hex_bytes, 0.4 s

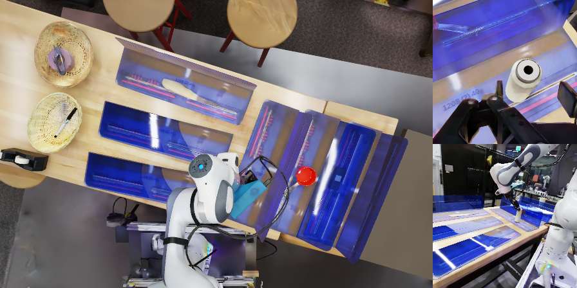R 108 986 -332, 43 78 -46, -72 -1 -69, 64. Camera 1101, 0 99 -16, 100 0 0

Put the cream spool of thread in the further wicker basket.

7FA8008A18047F6802449
